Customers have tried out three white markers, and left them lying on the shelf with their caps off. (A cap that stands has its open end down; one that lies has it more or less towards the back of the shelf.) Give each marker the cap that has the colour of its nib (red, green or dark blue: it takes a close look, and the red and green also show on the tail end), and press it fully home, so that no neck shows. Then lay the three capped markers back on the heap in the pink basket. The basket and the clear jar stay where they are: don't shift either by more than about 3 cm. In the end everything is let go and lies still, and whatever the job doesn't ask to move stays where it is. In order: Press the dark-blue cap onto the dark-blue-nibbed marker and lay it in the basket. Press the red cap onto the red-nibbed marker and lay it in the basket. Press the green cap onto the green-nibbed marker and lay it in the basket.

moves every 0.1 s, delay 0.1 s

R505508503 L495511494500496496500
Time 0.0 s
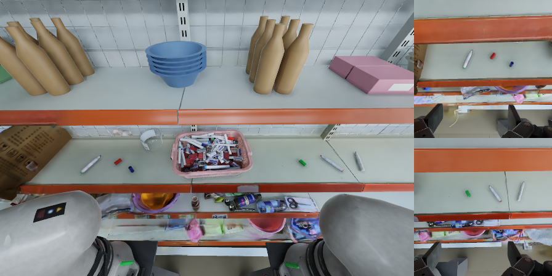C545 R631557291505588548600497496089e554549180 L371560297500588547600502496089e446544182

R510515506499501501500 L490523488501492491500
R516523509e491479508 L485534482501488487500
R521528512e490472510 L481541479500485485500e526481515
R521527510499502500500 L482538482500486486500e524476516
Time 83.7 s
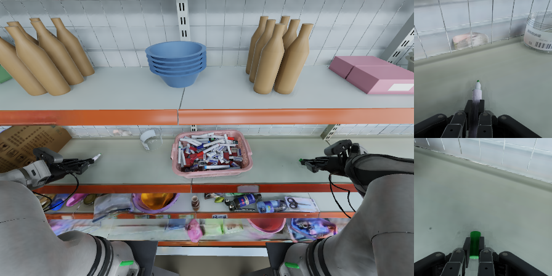C545 R615647356464569562588504547015e646529233 L358645359534554577591503458014e360561208

R477483489500497512490 L538480492505513505490
R475485493501496513490 L539482495506514505490
R473486495501495514490 L542483496506515506490
R469486495501494515490 L547482497507517507490e505497495
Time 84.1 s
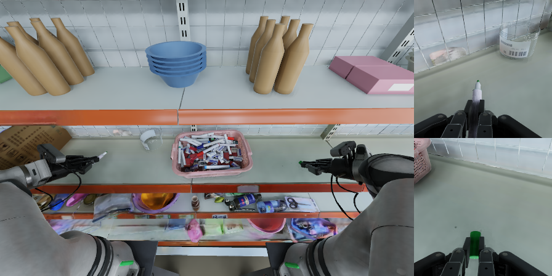C545 R610643350456567559586513550015e642530222 L368639357541552575586507449014e363561204

R476487498501496513490 L537484498506513506490e503497496
R475487497501496513490 L539485498506514506490
R473487496501496514490 L541486497506515506490
R469487494501495516490e496531477 L546486496507517506490
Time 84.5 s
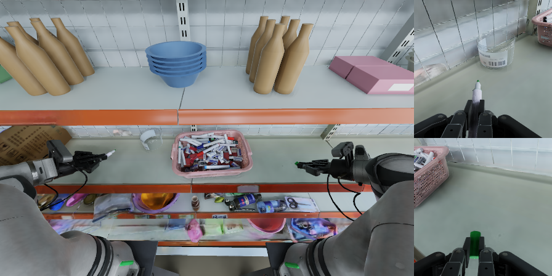C545 R604640347446563555581522554015e641535215 L380635357548550572578513439014e364560203

R475488496501496513490e497529480 L535488497506513505490
R475488496501496514490 L537488497507514505490
R473487496501496515490 L539488497507515506490
R470488494500495517490 L546487497508517506490e497502503
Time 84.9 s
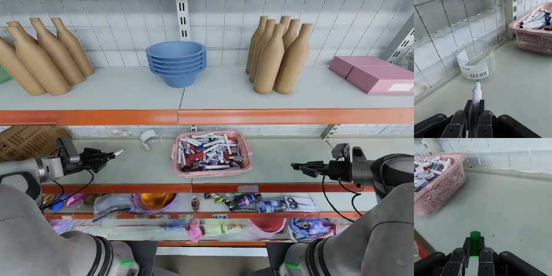C545 R596638344436557552575531558015e640540211 L391632356556549567569518429014e364560203

R477490497500497514490 L535489499507513505490
R475490497500497514490 L537489499508514505490
R472491495499496515490 L540490498508515506490
R468491492499494517490 L545490497509518506490
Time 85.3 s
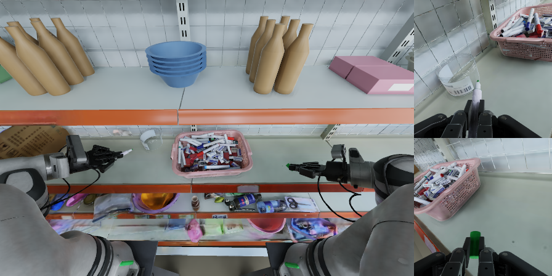C545 R589635341427550547568540562015e639544208 L404628355563547561557525422014e363560204

R463490490498494518490 L550490496510519506490
R461490489497493518490 L551490496511520505490
R460490489497493518490 L549490496511519505490
R456490488495493517490e507524503 L550490496511519504490e488510515
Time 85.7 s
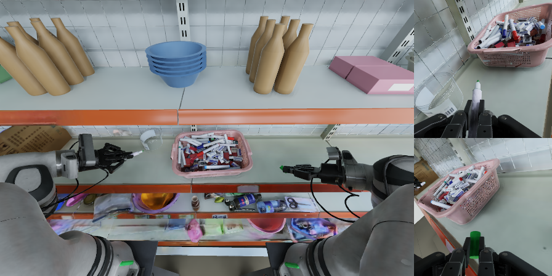C545 R580634338419543541559549564015e639548207 L416626353570547554544531416014e362560206

R453491488494492516490e510522507 L550491495512519504490e486510517
R452491489493492515490 L548492494511519503490
R450491488491492514490 L549494492512519503490
R449492487490492513490 L549495490512520503490
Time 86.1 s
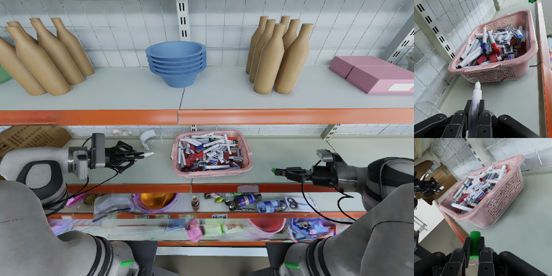C545 R567631332411533532546559567015e640552207 L431624350578546543525540412014e358561211

R452493487489492511490 L546495491512518502490
R451494486488492510490 L547496490512519501490
R450494485486492508490 L548497489512519501490e484514527
R453495486486492507490 L545497490512518501490e484512529
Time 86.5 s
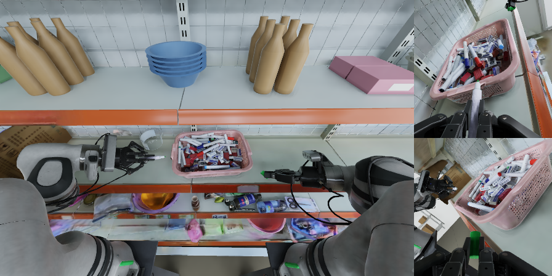C545 R556629329407528523537566566015e644553211 L442623346583545534511547412014e354562215

R452496486486492505490e520507533 L546498488512519501490
R451498486485493503490e521507538 L547499487513519501490
R454500487485493502490 L544499488512518501490
R452500487485493501490 L546499487512518500490
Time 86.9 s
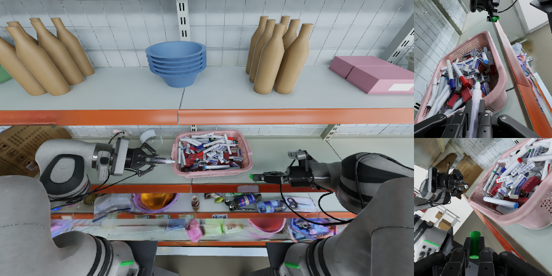C545 R542627323404526510527575561015e649554221 L457623341587544521492555417014e349563225

R451501487485493500490 L548499486512519500490e485513545
R453501487486493500490 L546499487512518499490e486511546
R452502487486493500490 L547499486512518500490
R453502489486493499490 L546500488512517500490
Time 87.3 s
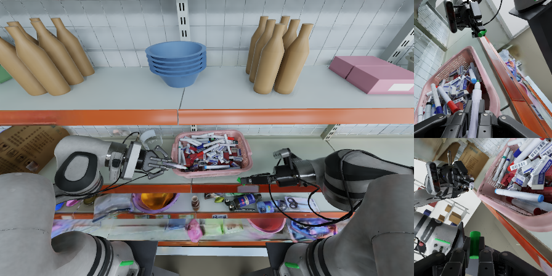C545 R529626319404527499522581554015e654554233 L469623335589544508477561424014e345564236

R456501490487494500490 L544501489512516500490
R464501493489495500490e508520545 L536501494510512499490
R469501496491497500490e506521537 L530501497509509498490e496506542
R475501500492499500490 L525501499508507498490e498504537
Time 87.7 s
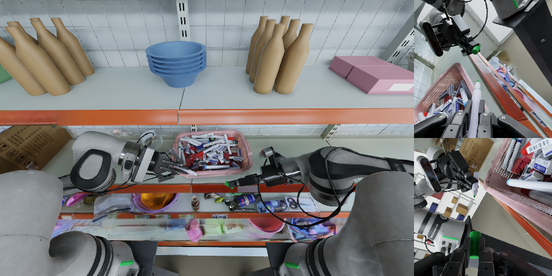C545 R518626315405528489519585549015e657556248 L481623330589545498465565433014e343564250

R479502503493500501490 L522501499507506498490
R481503503493500501490 L519502498506505499490
R484504503494500501490 L515503499506504499490
R485504503494500501490 L513503500506503499490
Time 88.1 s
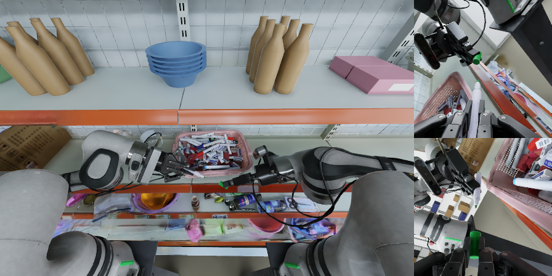C545 R513625315405528487519587546015e658558254 L487623328589544494462568437014e342564258

R486504503494500500490 L512503501505503499490e501497522
R486504502494500500490 L512503501505503499490e501496523
R486504502495500500490 L512504500505503500490
R487504502495500500490 L510504500504503500490
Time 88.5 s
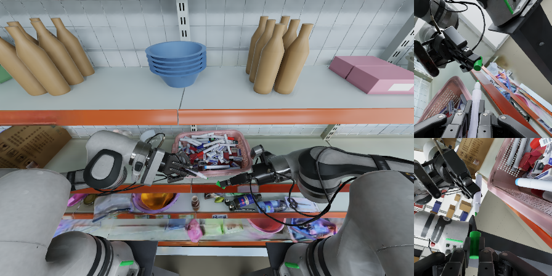C545 R511625315405527486518588545015e658559258 L490622327589544493461569439014e342564262

R490504503495500500490 L506505501504502500490
R492504503496500500490 L503504503503501500490
R494504503496501501490 L501503504503500500490
R494504503496501501490 L501503504503500500490
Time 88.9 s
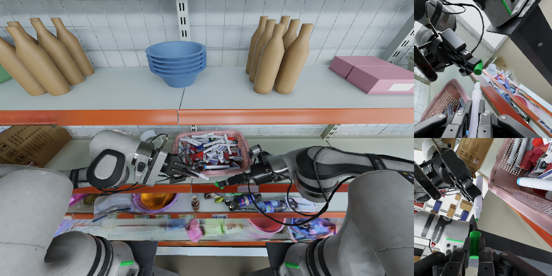C545 R509625315405527485518588544015e658560260 L491623326589544491460569440014e343563265

R494504503496501501490 L501503504503500500490
R494504502497501500490 L502503502503501500490
R495503501 L502503501
R497502500 L501502501
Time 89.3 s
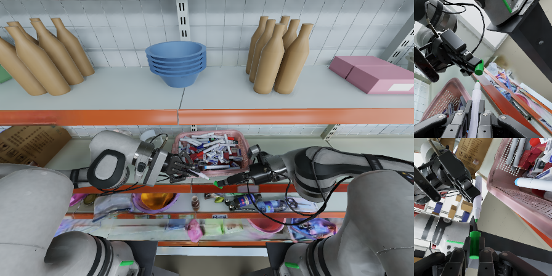C545 R509625316405527485518589542015e658561261 L491623327589544492460570441014e343563266

hold
hold
hold
hold
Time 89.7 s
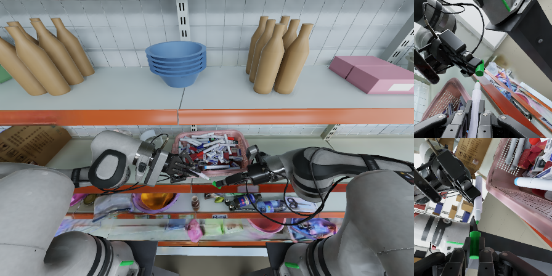C545 R507626316405526485518589541015e658562263 L492624327589545492459571443014e343563267

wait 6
L501499497
L502499494
L504499493
R500499498 L506498493
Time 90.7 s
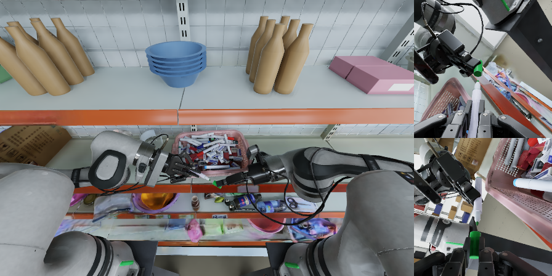C545 R508626316405526485519589541015e658562262 L492624327589545492459571443014e343563267

R500499498 L505497494
R500499498 L505497495
L504498496
L503498496
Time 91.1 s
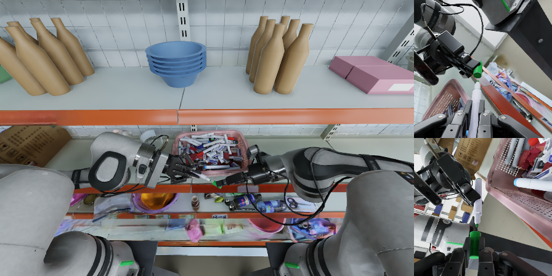C545 R508626316405526485518589541015e658562262 L492624326589544493459572443014e343563267

L503498496
L503498496
L503499496
L502500497
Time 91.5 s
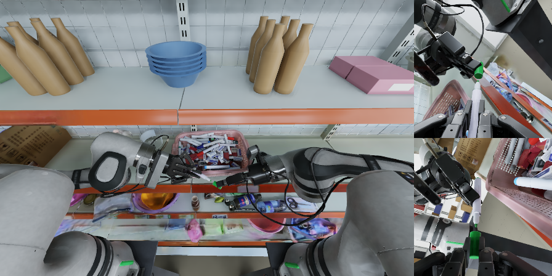C545 R508626316405527485519589541015e658562262 L493624326589544492460572443014e343563267

hold
hold
hold
hold
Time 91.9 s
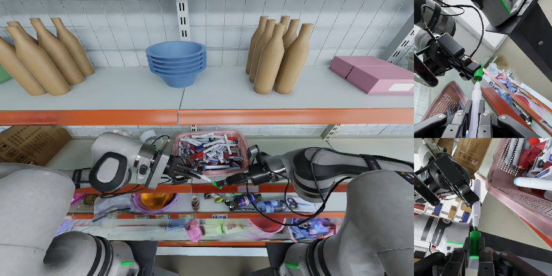C545 R508626316405527485519589541015e658562262 L493624325589545492459571443014e343562268

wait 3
L502498500
L504498498
L508499496
L510500494
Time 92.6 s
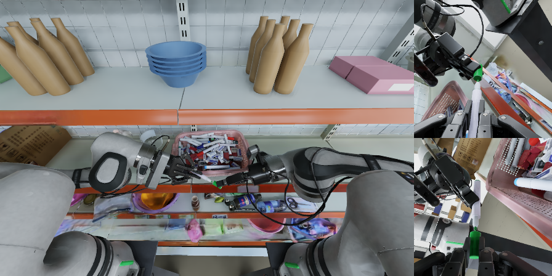C545 R508626316405527485519589541015e658562262 L493623325589545492460571443014e343562269

L512502493
L512503492
R498498502500500501490 L516501487499501499490
R496496505500501502490 L520499482498502498490
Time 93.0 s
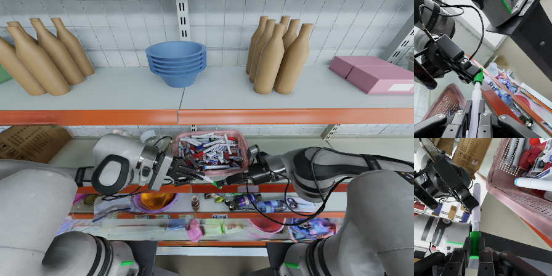C545 R508626316405527485519589541015e658562262 L496624323589545493460571443014e344561273

R493493509500502503490 L520497479498504498490
R491491513500503505490 L519496477497505497490
R488488515500504506490 L520494474496506497490e503512513
R486487519501505506490 L520493472496506497490
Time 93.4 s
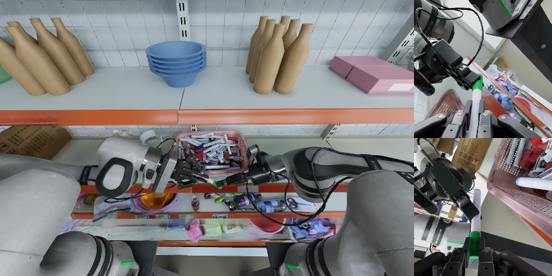C545 R508625315405527485518589541015e658562262 L499624321589544492460571443014e345560278

R486487518501505506490 L520493472496506496490
R486487518501505506490 L520493472496507496490
R489489515500504505490 L516495477497506497490
R491492513500503504490 L513496482497505497490
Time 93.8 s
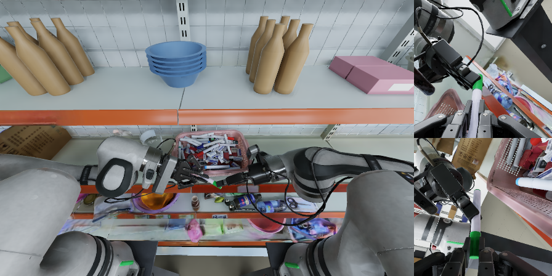C545 R508625315405527485518589541015e658562262 L499624321589545492460571443014e345560278

R493493511500503504490 L511497485498504498490
R494495509500502503490 L509497488498503498490
R495496508500502503490 L507498490498503499490
R496497506500501502490 L505499492499502499490
R497499505 L503499495
R498500503500500501490 L502500497499501499490
R499500503 L501500498
R499500503
R499500503
R499500503
R499500503
R499500503
R499500503
R499500503
R499500503
R499500504
R499500504
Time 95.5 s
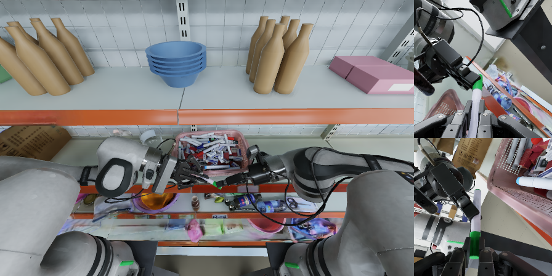C545 R508625315405527485518589541015e658562262 L499624321589544492460571442014e345561277

R499501503
R499501503
R499500502 L501500498
L501500497
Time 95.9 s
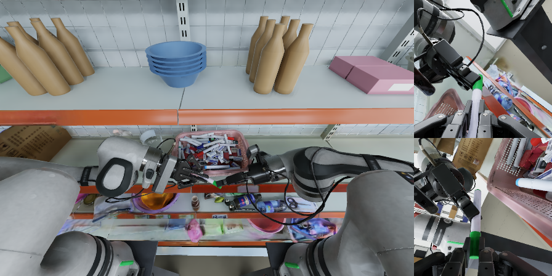C545 R508625316405526485518589541015e658562262 L499624321590544492460571442014e344562277

L501500497
L501500497
R499500501500501500529 L501500497
R499500501500501500529 L501500497
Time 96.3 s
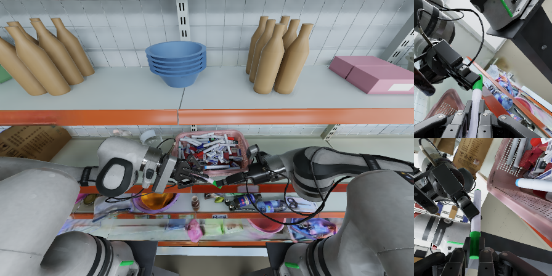C545 R508625316405526485518589541016e658563262 L499624322590544492460571442014e344562277

R499500501500501500528 L501500497
R499500497499500500519 L500499504
R499501494499499500510 L498500508
R500501494 L497501509502498501490
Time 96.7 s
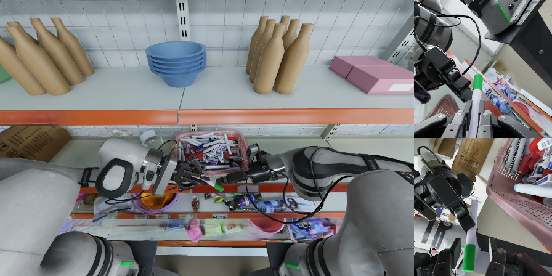C545 R508625318404525486518589542044e658564262 L500624318589543489459571442014e344562277

R500501494 L497501509502498501490
R500501495 L497501509
R501501495 L498501507
R501501496 L498501504
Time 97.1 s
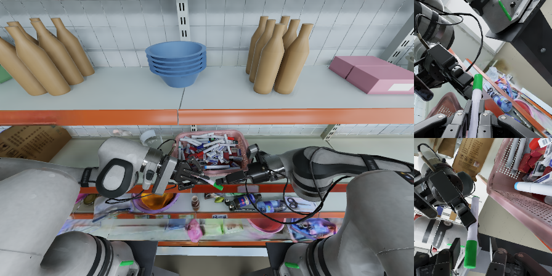C545 R507625317404525486517590541044e658564263 L500623320590543491460571442014e344562277

R501500497 L499501502
R501500497
R501500497 L499502500
R512498498 L499502499
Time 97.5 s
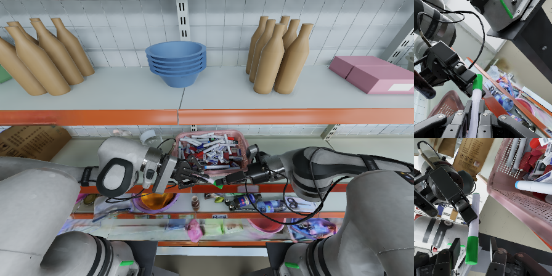C545 R507625317404525486517590541044e658564262 L500623321590543492460572443014e345562278

R522496499 L499501499
R536492499 L499500502497494499490
R548488500 L500498505495490496490
R554486499501502500507 L501497509491485494490e502502507
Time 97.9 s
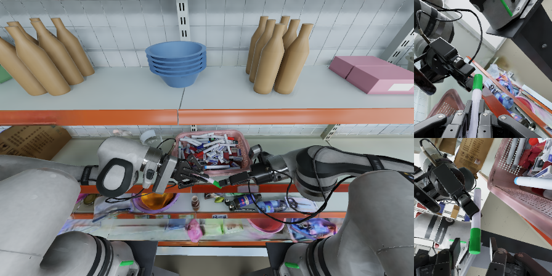C545 R512625316404525484517590541044e658562256 L500623322590544494461572443014e345561279

R556486497501502500507 L502498511488482492490
R554486493501502501524 L503499520484481491490
R551486491501501501518e481485433 L504502527482482491490
R549487491501501501534e479487440 L505505537479484493490
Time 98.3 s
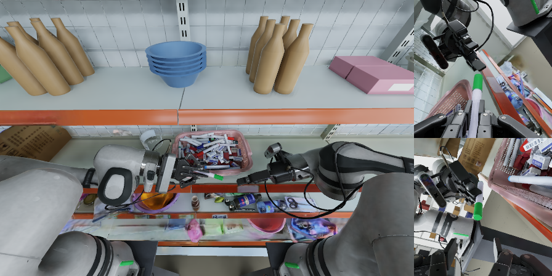C545 R527621315404524485516590541059e655556237 L500622327593536506478568430014e346560283

R549488492501501500525 L506506543478486494490e507526518
R538491495500501500516 L505506535482490495490e503527508
R525495498500500499507 L507504540482492494490
R514498499 L509504543480493493490
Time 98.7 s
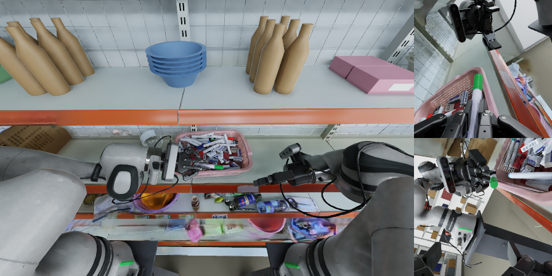C545 R538618312404523487515590541089e650553222 L500623336593535511488557419014e349561290

R507499500 L510503539480495493490
R506500501e500505499 L511502540481495493490
R506500501e500506498 L510502536482496493490e505539502
R506500502 L509503532483496493490e506532505
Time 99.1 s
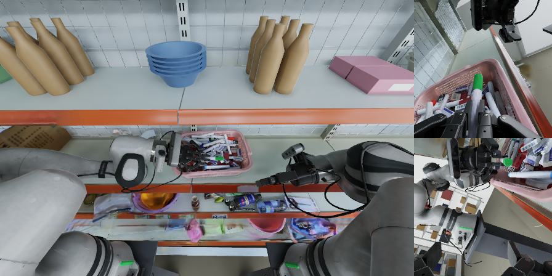C545 R540618312404523487515590542089e649552220 L502625349593534511495543410014e349569291

R505500503 L509504526485497494490
R504500503 L509504519489499495490
R501500502 L508506514491500495490
R500499502 L507506511492500495490
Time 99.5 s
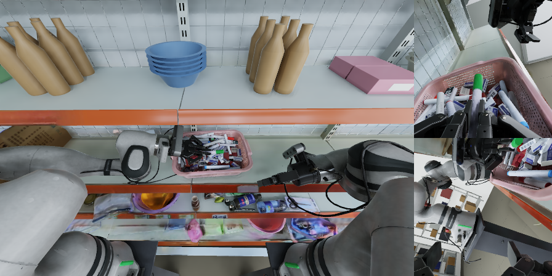C545 R541618312404524486516589542089e649552220 L502626356594533511499533406014e351572294

R499499502 L506507509492500495490e504514504
L506506508493500495490e504511505
Re498510494 L506506506494501496490
Re498509494 L506507506495500497490
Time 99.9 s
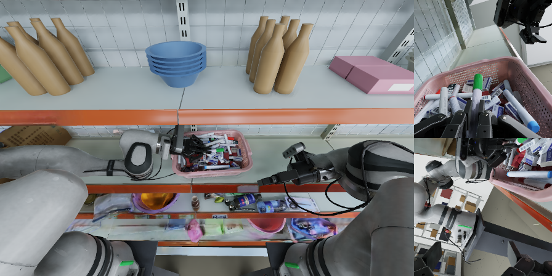C545 R542618312404524486516590542089e649554220 L503628360594532510501527404014e352574295

L504506505496500497490
L502506503497500497490
L501505502498500497490e501508499
R499501498 L501505502498500497490e500508498
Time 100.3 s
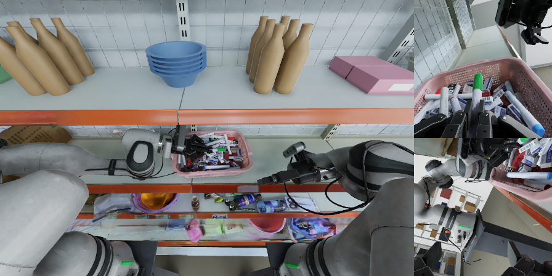C545 R542617313404524486516589542089e648556219 L504629361594532509501525403014e353574297

R499501498 L500505501
L500505501
L500505501
L500505500
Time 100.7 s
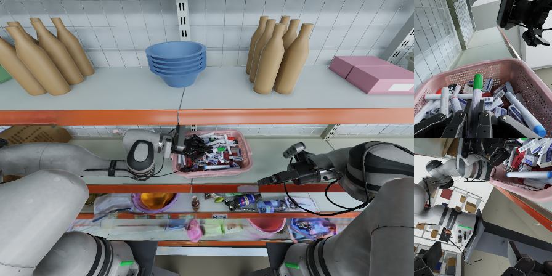C545 R542618312404524486516590541089e648556219 L505629361595530509502524403014e353574297

L499505500
L499504499
L498504499
L498504498
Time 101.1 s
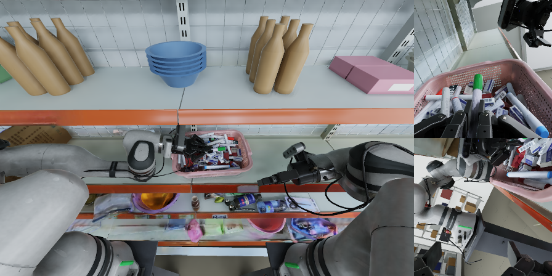C545 R542618312404524486516590541089e648556219 L505629362595529509502524403014e353576297

L498504498
L498504498
L498504498
L498504498
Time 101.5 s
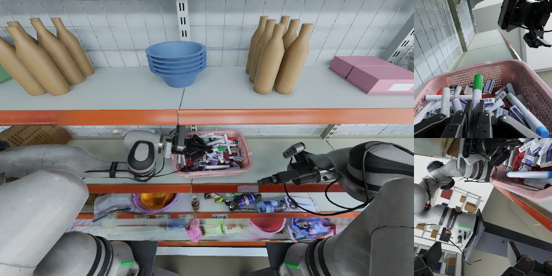C545 R542618312404524486516590541089e648556219 L505629362595529509502524403014e353576297

L498504498
L498504498
L498504498
L498504498500501502515
L498504498500501502515
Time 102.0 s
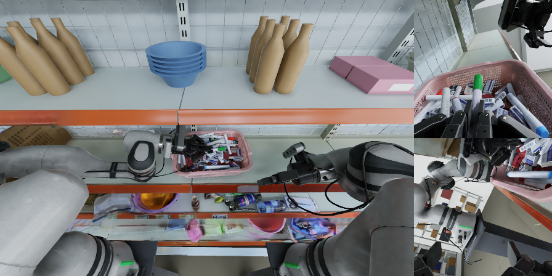C545 R541617312404523486516590541089e648556219 L505629362595528509503524403014e353577297

L498504498500501502514
L498505497499501502506
L498506495
L498506496
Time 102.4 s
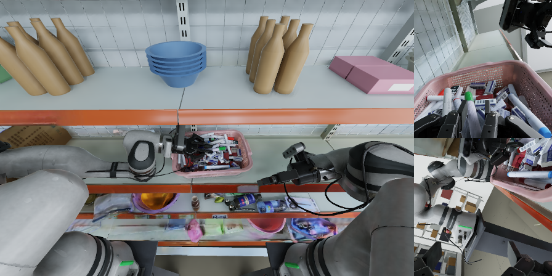C545 R541617312404523486516590541089e648556219 L505628362596528510503524403028e353577297

L498506496
L498506496
L498506496
L498506496
L498506496
L485498493
L473491490
L459487487
L448483485
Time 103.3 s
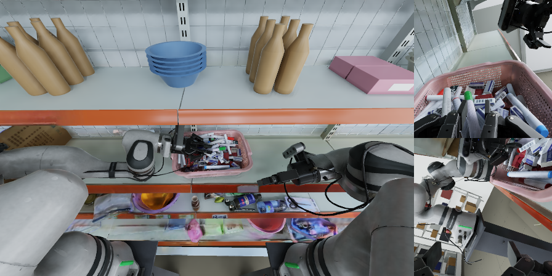C545 R541617312404523486516590541089e648556219 L504628362596528509502523403028e353577296

L447482485
L449478482501500501524e479468440
L457474479501500500524e484466445
L463474479501501501521
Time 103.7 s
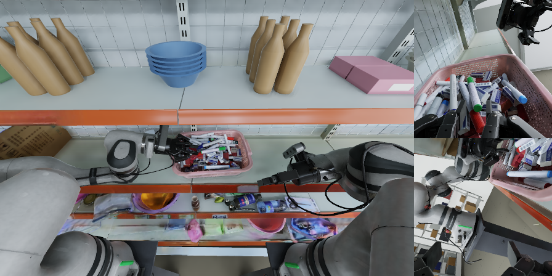C545 R541618312404524486516590541089e648556219 L487627360596528509503522403037e345575277

L475479481501501502511
L480482483500501503539
L484484485500502502536
L486485486500502502536
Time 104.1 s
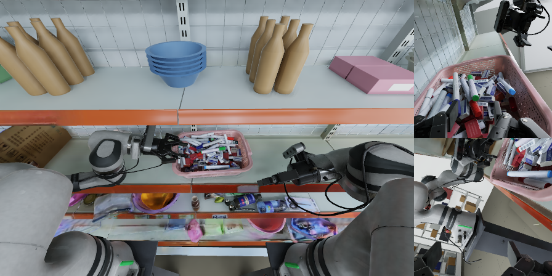C545 R541618312404524486516590541089e648556219 L477624357596528510503523403058e343571264

L486486488500501502527e498473483
L488486488500501502518e498472485
L491488488500501503509
L493489487500501503500
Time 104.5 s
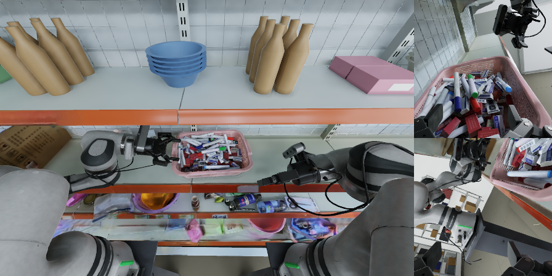C545 R541618312404524486516590541089e648556219 L472622356596527509503523403089e342569259

L494489488500501503500
L494489488
L495489489
L498490490e500477495
